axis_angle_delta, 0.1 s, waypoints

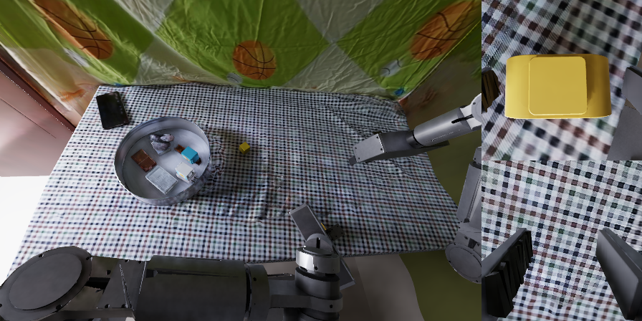R 511 -358 98, 21 2 -98, 11 -99 0, 44. L 315 -217 24, 18 -46 -87, -93 -37 0, 87. Camera 265 51 580, 46 -9 -88, -6 -100 7

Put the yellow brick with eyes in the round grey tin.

right position: 0.0 -0.1 0.0; gripper: 4.2
left position: 0.2 0.0 -0.6; rotation: -0.33 -0.91 0.23 0.2; gripper: 8.6
